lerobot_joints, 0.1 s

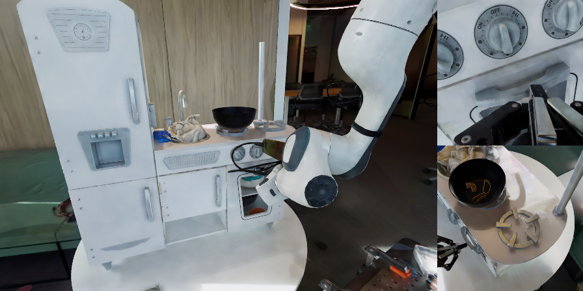R joints 7 5 14 -153 -131 121 -4, 531 58 120, 89 -35 -30, -43 -87 -24, 3. Camera -5 536 453, 83 -45 -31, -48 -87 -3
{"j1.pos": 7.0, "j2.pos": 5.2, "j3.pos": 14.0, "j4.pos": -153.2, "j5.pos": -130.6, "j6.pos": 121.2, "j7.pos": -4.2, "grip.pos": 3}

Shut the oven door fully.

{"j1.pos": 6.7, "j2.pos": 2.5, "j3.pos": 13.5, "j4.pos": -159.3, "j5.pos": -136.5, "j6.pos": 115.0, "j7.pos": -5.6, "grip.pos": 37}
